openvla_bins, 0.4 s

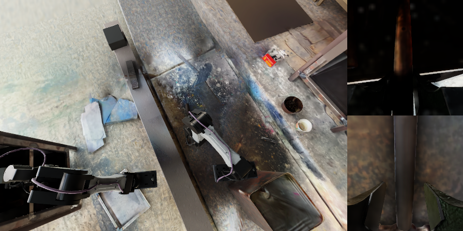R 136 118 1220, -3 -32 95, 98 -18 -3, 60. L -690 288 755, -91 25 32, -14 -93 33, 27. Camera 1271, -1 -31 -95

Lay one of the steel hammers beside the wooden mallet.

128 128 128 128 128 128 177 85 141 136 129 130 122 0
